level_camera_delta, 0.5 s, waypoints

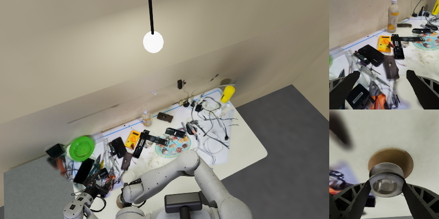R -261 1214 54, -42 91 -6, 18 2 -98, 47. L -354 1098 175, 28 57 77, 95 -2 -32, 82. Camera 1264, -1 88 48, 100 1 0

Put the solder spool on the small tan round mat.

R487498491499500501456
